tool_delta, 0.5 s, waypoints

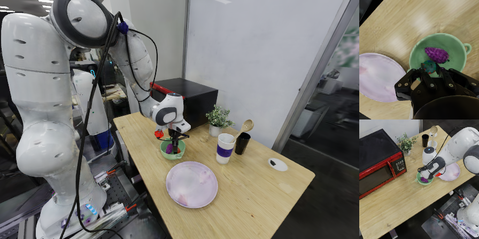R -26 567 609, -1 100 -2, 0 2 100, 40. Camera 606, 0 51 86, 100 0 0

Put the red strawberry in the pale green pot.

R492505505498499498512
